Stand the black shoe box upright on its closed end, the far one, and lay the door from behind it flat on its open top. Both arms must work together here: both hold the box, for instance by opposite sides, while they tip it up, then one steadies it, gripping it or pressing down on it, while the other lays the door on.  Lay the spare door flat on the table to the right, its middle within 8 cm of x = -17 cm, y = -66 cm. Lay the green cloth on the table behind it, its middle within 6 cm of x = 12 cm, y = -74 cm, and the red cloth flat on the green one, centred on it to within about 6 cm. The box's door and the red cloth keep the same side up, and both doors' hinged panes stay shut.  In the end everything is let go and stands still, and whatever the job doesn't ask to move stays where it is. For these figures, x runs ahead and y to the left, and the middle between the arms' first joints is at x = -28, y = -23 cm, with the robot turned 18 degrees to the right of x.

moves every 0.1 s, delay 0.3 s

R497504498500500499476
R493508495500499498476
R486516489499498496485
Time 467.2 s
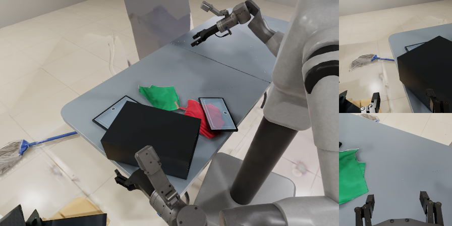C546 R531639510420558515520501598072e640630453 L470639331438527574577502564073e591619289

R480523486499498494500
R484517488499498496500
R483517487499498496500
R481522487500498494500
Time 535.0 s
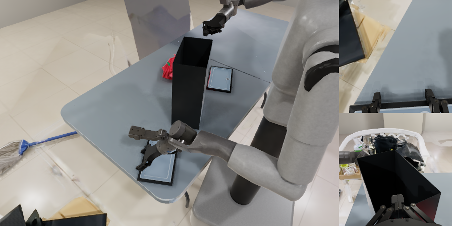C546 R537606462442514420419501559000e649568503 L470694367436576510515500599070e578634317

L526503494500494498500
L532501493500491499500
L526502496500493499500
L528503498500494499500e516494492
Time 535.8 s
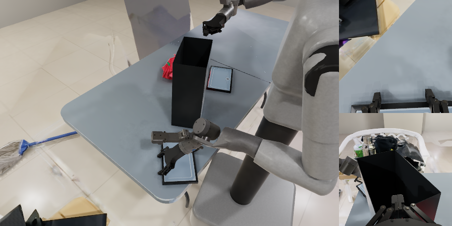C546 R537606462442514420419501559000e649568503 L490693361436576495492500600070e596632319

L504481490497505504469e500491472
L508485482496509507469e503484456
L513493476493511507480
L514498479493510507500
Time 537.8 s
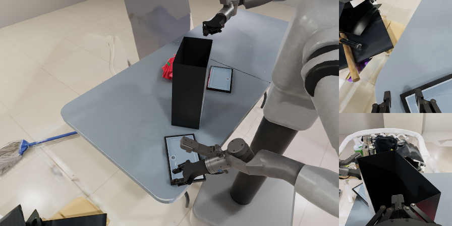C546 R537606462442514420419501559000e649568503 L502684343420560502515516598039e603611286

L506499488496507505500
L512497476493512509500
L518501467491513509500
L518500467491514509500
L518501469491514509500
L517501471491513509500
L516502475491513509500
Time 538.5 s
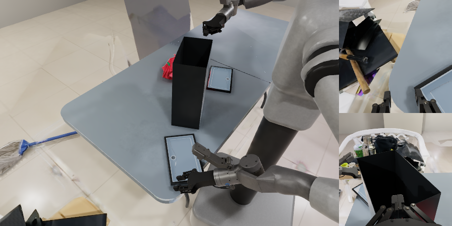C546 R537606462442514420419501559000e649568503 L505682335413548512527527592039e603601278

L514502478491513510500
L513504483491513510500e501496498
L512505486491512510500e501500501
L511505490492512510500
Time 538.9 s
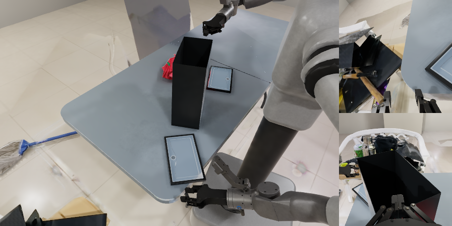C546 R537606462442514420419501559000e649568503 L511681325410536525540543581039e601592272

L510506496492513510500
L508507500492512510500
L507507504492512510500
L507507507493513511500
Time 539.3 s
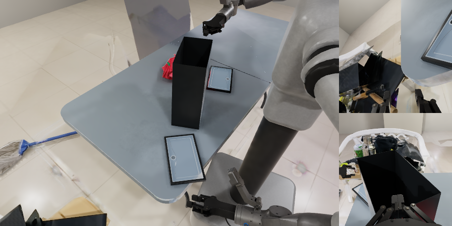C546 R537606462442514420419501559000e649568503 L516682322412526539547559566039e600592272

L507508507493513511500
L507509507492512510500
L506507508493512510500
L506507508493512511500
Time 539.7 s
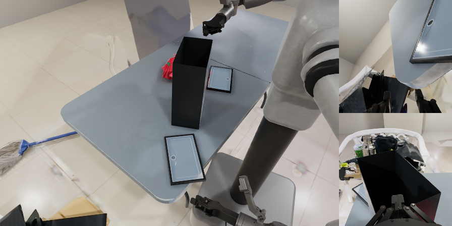C546 R537606462442514420419501559000e649568503 L520684324418517555548574548039e598597273

L506507508492512511500
L506508508492513511500
L506507508493513511500e492513507
L505507507492513511500e493512507
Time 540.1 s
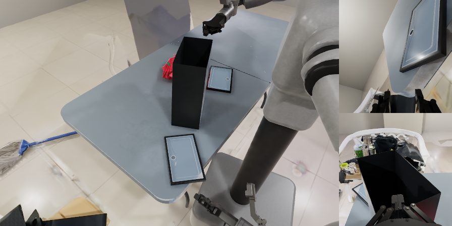C546 R537606462442514420419501559000e649568503 L524687328428512568543585530039e594603275

L504506507492512511500
L504506507493512511500
L505507508493513511500
L505506508493512511500
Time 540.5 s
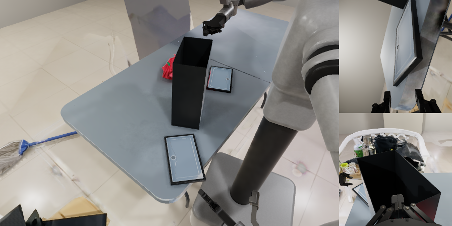C546 R537606462442514420419501559000e649568503 L527690332442510580533594512039e590607277

L504504507494510509500
L503504506496508507500
L501502503498504504500
L501502503498504503500
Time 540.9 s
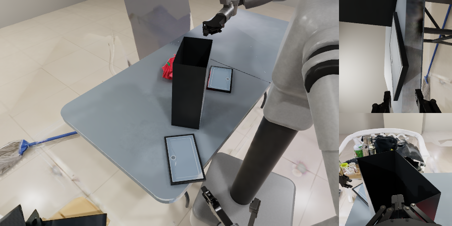C546 R537606462442514420419501559000e649568503 L530693335455511589519598497039e585610278

L504503504496506505500
L503503504496506506500
L504503505496507506500
L502501503498504504500
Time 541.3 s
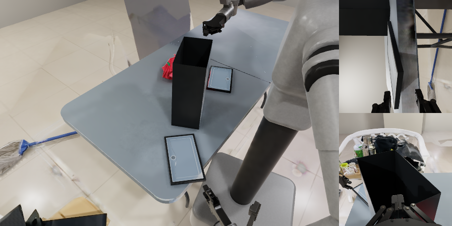C546 R537606462442514420419501559000e649568503 L531694337462512592512599491039e583610279

hold
hold
hold
hold
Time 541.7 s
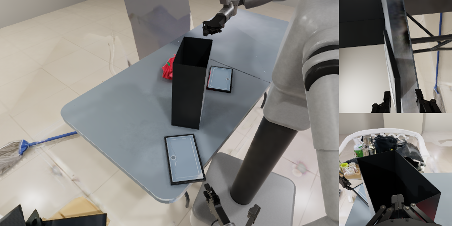C546 R537606462442514420419501559000e649568503 L533695338468514594505599487039e581610278

R501501500 L499499506
R501503500501499500500 L499499512500499499500
R501506501501496500500 L498498518
R501509501500495500500 L498498521
R500508501500496500500 L495498521
R501507501 L494498520
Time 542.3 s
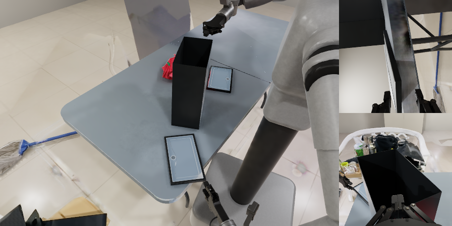C546 R538607462443514419418500558000e648569503 L532695341467515593505599486039e581610278

R500505500 L495498512501499501462
R500505500 L497498505501499501462
R500505499 L498491501503500501476
R500506500 L499484500505500502488
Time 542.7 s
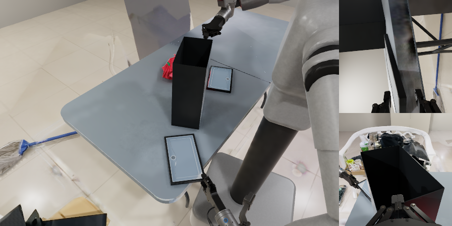C546 R538609463447514417416500554000e645571504 L531695349467515593505599486032e582611279

R500506500 L499483500506500502488
R501506500 L500487499505500501490
R501506500 L500489499503500501490
R501506500 L500490499503499501490
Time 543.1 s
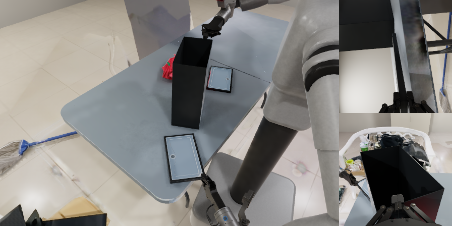C546 R538610463447514417416499554000e645571504 L530690350467509594503600492011e582611279

R501506500 L500490500503499501490
R501506500 L500492500502500501490
R501506500 L500492500503500501490
R501506500 L499492500
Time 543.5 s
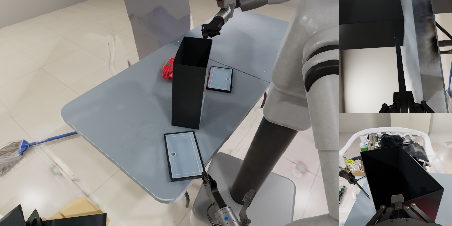C546 R538610463447513417416499554000e645571504 L530686349466504594502600496011e583610279

R501506500 L499494500502500500490
R501506500 L499496500
R501506500 L500498500
R501506500
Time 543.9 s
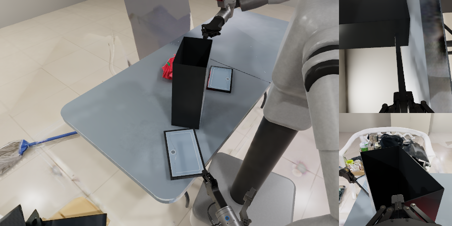C546 R538610463447513417416499554000e645571504 L530684350466501594501600500011e583610278

R501506500
R502506500
R502506500
R501506500
R501506500
R501506500
R501506500
R501506500
R501506500
R501506500
R501505500 L497495500
R501503500 L494489500500501500490
R501503500 L490479501499504501490
R502503500 L487472502499505501490
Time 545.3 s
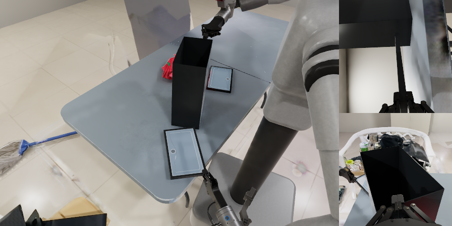C546 R538610463447513417416499554000e645571504 L530683350466500594501600501011e583609277

R501504500 L489476502500504500490
R501503500 L490476502500504500490
R501503500 L487472502500504500490
R501503500 L485468503500505500490
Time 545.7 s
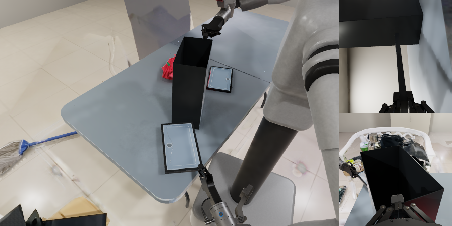C546 R538610463447514417416500554000e645571504 L525674350471500596500600501011e580603273

R501503500 L491480502499503500490
R501503500 L491480502499503501490
R501503500 L489474502499504500490
R501503500 L485468502500505500490
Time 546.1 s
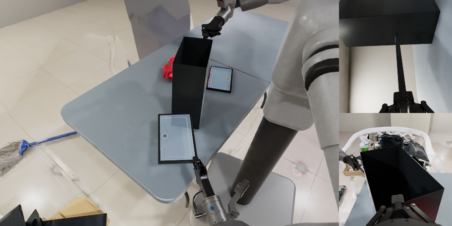C546 R538610463447514417416500554000e645571504 L520662351476499597501600501011e575595269

R501503500 L491480501500504500490e496489496
R501503500 L491480502499504501490e498490497
R501503500 L487473502499504500490
R501503500 L484468502500505501490
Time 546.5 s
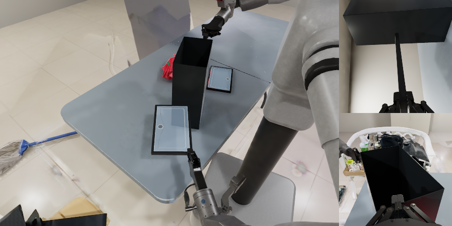C546 R538610463447514417416500554000e645571504 L515652352481499598501600501011e570587266

R501503500 L491481501499503501490
R501503500 L490480501499503500490
R501503500 L488474502500504499490
R501503500 L484468503500505501490e498492499
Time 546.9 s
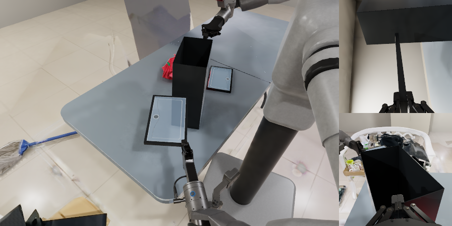C546 R538610463447514417416500554000e645571504 L510641352487499599500600501011e567581264

R501503500 L490480501499503501490e502498499
R501503500 L489478501500502501490
R501503500 L487473502500504500490
R501503500 L484468504499505501490
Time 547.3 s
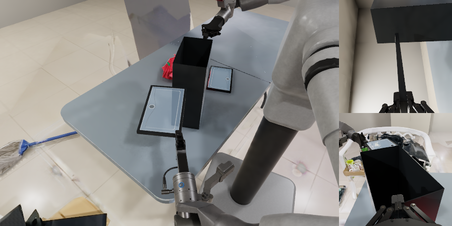C546 R538610463447514417416500554000e645571504 L505630353493499600501600501011e565577264

R501503500 L490482502
R501503500 L493481505500502501490
R501503500 L493475510500504500490
R501503500 L493476509500504501490
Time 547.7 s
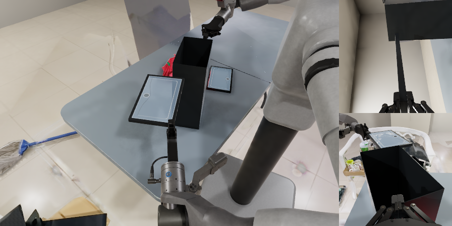C546 R538610463447514417416500554000e645571504 L500620354498500600501600500011e563576264

R501503500 L498480514499503501490
R501503500 L501477520500503501490e493492500
R501503500 L508479527500504501490e493492500
R501503500 L513488530499503500490
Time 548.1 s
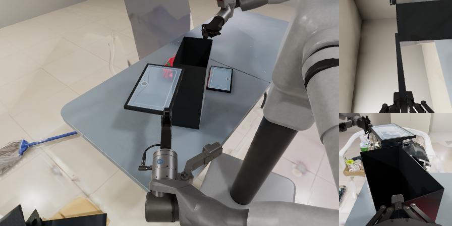C546 R538610463447514417416500554000e645571504 L498611358502500600501600500011e561574264

R501503500 L510494520
R501503500 L512498520
R501503500 L516500526
R501503500 L520500529500502500490
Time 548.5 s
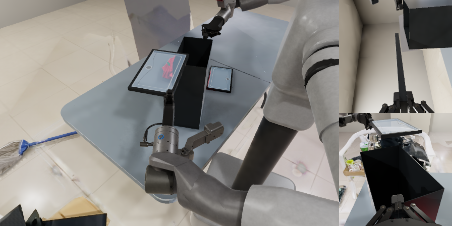C546 R538610463447514417416500554000e645571504 L501603368506499600501600501011e560572264

R501503500 L520502528
R501503500 L521504529
R501503500 L523504530e493502502
R501503500 L516503520e496503502
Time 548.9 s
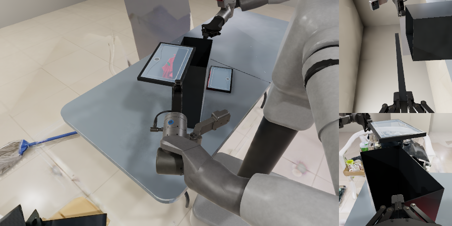C546 R538610463447514417416500554000e645571504 L507603379507499600500600501011e558571264

R501503500 L514501520
R501503500 L516502525
R501503500 L522503528
R501503500 L515502520
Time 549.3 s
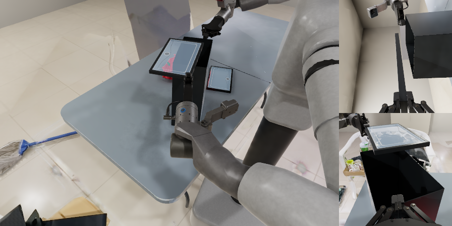C546 R538610463447514417416500554000e645571504 L515604389508499600501600501011e555571265

R501503500 L513502516
R501503500 L511502515
R501503500 L512503514
R501503500 L509503512499501500490
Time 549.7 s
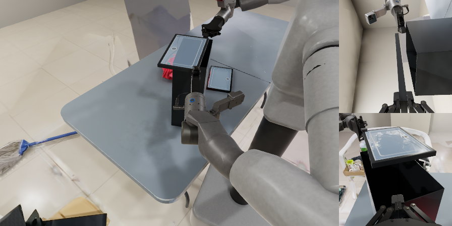C546 R538610463447514417416500554000e645571504 L521605398508499600501600501011e547568268

R501503500 L507502509
R501503500 L505502507
R501503500 L504502506
R501503500 L504502505
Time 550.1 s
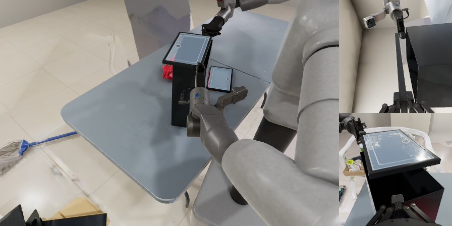C546 R538610463447514417416500554000e645571504 L525605404508500600500600500011e541565271

R501503500 L504501505
R501503500 L504501505
R501503500 L503501504
R501503500 L502502502e493495505
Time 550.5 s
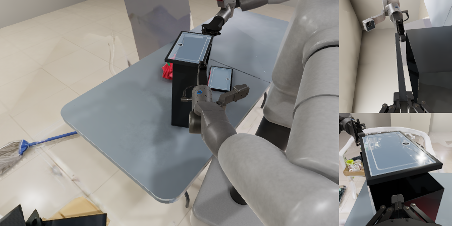C546 R538610463447514417416500554000e645571504 L527605406509500600500600500011e537564273

R501503500 Le495496504
R501503500
R501503500 L498499500
R501503500
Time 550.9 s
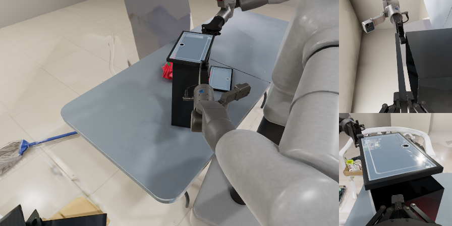C546 R538610463447514417416500554000e645571504 L528606408509500600501600500011e535562274

R501503500
R501503500
R501503500
R501503500
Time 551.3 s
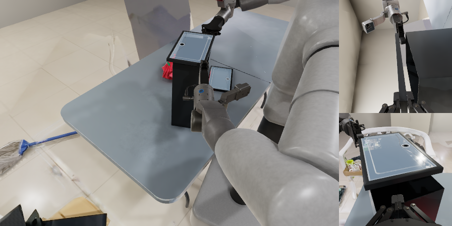C546 R538610463447514417416500554000e645571504 L528606408509500600501600500011e534562275

R501503500
R501503500
R501503500
R501503500
R501503500 L500502501
R501503500 L501504502
R501503500 L503507504
R501503500 L504508504
R501503500 L504508503
R501503500 L502504502
R501503500 L502504502
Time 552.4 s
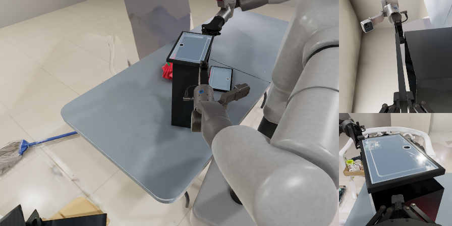C546 R538610463447514417416500554000e645571504 L528607409508500600500600500011e532561277

R501503500 L502505502e489496511
R501503500 L502506502e488496511
R501503500 L502506501
R501503500 L501505500
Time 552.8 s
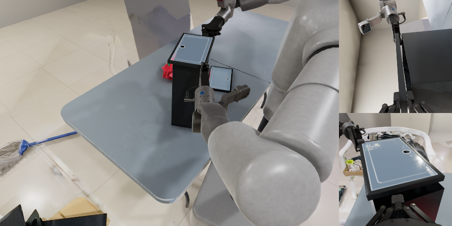C546 R538610463447514417416500554000e645571504 L529609410508500600500600500011e528560280

R501503500 L500503500500501500520
R501503500 L500501500500501500520
R501503500 L501500501500500500516
R501503500
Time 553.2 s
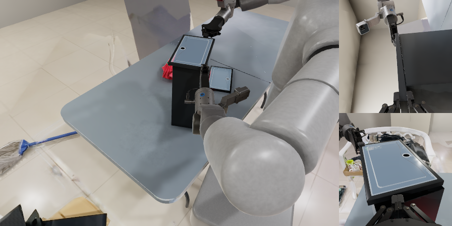C546 R538610463447514417416500554000e645571504 L529611410508500600500600500012e526559282

R501503500
R501503500 L502501500
R501503500
R501503500
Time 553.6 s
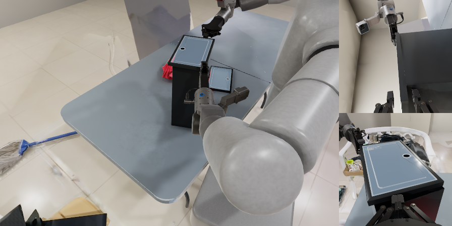C546 R538610463447514417416500554000e645571504 L529611410508500600500600500030e526559282

R501503500
R501503500
R501503500
R501503500
R501503500
R501503500
R501503500
R501503500
R501503500
R501503500
R501503500
R501503500
R501503500 L500500497
R501503500 L499500494
R501500500 L497499487
R501496501 L496499481
R502492506500499500530 L494499478
R503489510500499501530 L494498480
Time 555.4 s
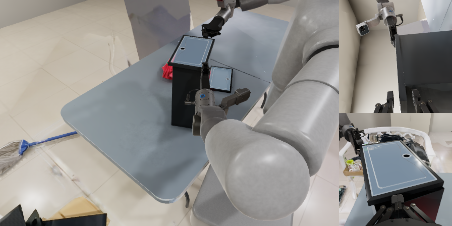C546 R538610463447514417416500554000e645571504 L530611408509500600500600500030e528560280

R500489511500501501522 L493498484
R500490511500501501505 L494498492e517510492
R501491510 L494498498
R501492509 L497500499
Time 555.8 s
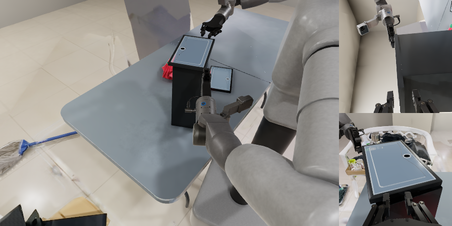C546 R539608465448515416415501553027e646570504 L530612400510501600501600499030e541565270

R500493508 L497500499
R500494508 L498500499
R500494507 L498500500
R500494507
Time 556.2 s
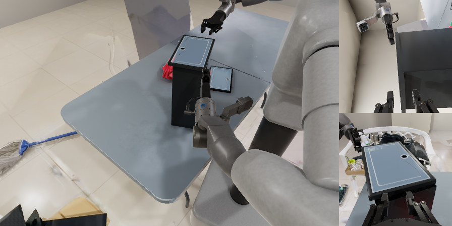C546 R540606468447515416415501553029e646570504 L529611399509500600500600500030e545567269

R500494506
R499495504
R499496502
R499496501
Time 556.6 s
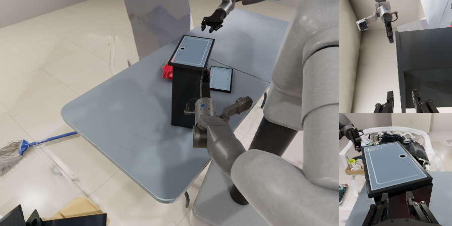C546 R540605470447515416415501553029e646569504 L529611399509500600500600500030e545567269

R499496500
R499496500
R499497500
hold
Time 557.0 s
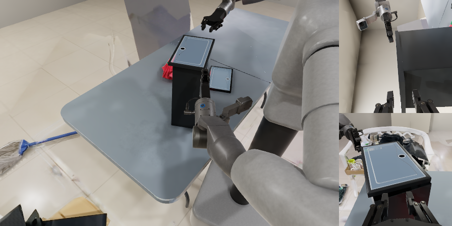C546 R540604471447515416416501553029e646569504 L528611399508500600500600500030e545567269

hold
hold
hold
hold
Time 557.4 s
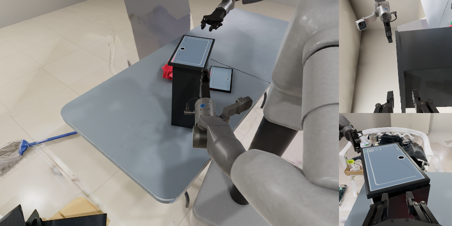C546 R540604471447514416416500554029e646569504 L528611399508500600500600500030e545567269

hold
hold
hold
hold
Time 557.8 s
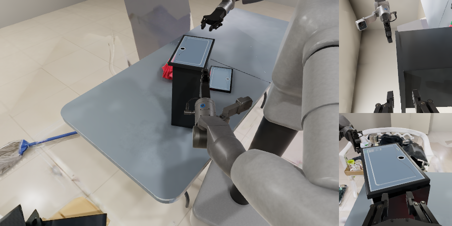C546 R540604471447514416416500554029e646569504 L528611399508500600500600500030e545567269

hold
hold
hold
hold
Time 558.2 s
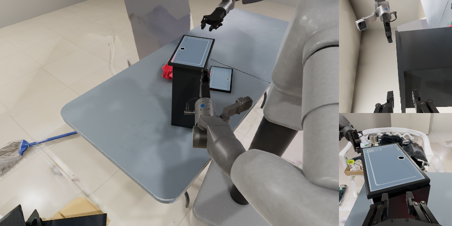C546 R540604471447514416416500554029e646569504 L528611399508500600500600500030e545567269

hold
